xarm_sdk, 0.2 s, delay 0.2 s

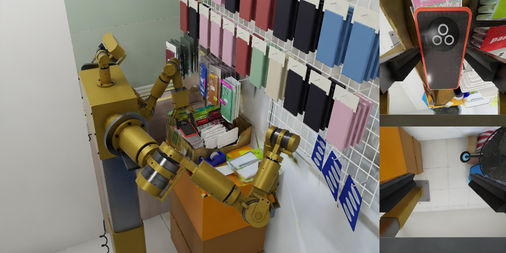R 439 -468 176, 3 -1 -100, 0 -100 1, 90. L 397 297 109, 10 -15 -98, 99 -1 10, 75. Camera -265 -1390 1348, 31 76 -56, 93 -38 0
right.set_servo_cartesian([438.6, -468.4, 175.7, 179.6, -1.9, -0.2])
right.set_gripper_position(844)
left.set_servo_cartesian([397.2, 297.0, 109.2, 174.0, 8.6, 88.4])
left.set_gripper_position(705)

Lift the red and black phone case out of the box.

right.set_servo_cartesian([438.8, -468.4, 175.7, 179.6, -2.0, -0.2])
left.set_servo_cartesian([396.1, 297.8, 135.9, 169.9, 8.1, 79.8])
left.set_gripper_position(605)
